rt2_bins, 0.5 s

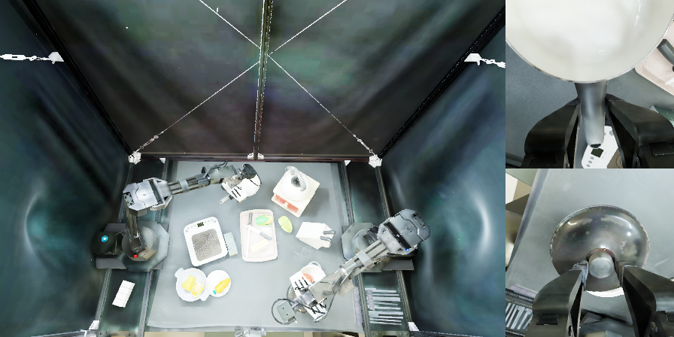R -194 -167 138, 0 2 -100, 86 51 0, 26. L 203 109 90, -1 2 -100, -79 -62 0, 17. Camera -248 43 1250, 45 -2 -89, 0 -100 3

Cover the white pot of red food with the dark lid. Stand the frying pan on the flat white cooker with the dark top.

0 163 95 131 128 128 128 255 103 152 129 129 129 59 255
